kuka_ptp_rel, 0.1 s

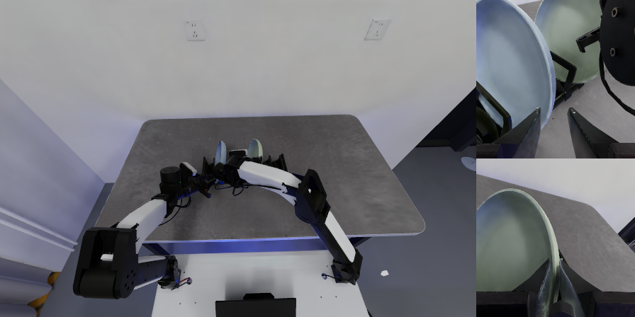R joints 56 133 117 -77 74 65, 398 -36 179, 78 -57 -28, -41 -79 46, 6. L joints -4 73 30 13 39 15, 326 165 146, 61 -68 -41, -71 -69 10, 25. Camera -114 59 799, 64 -1 -77, -3 -100 -2

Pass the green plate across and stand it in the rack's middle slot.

R: GRIP(0.0)
L: GRIP(26.1)
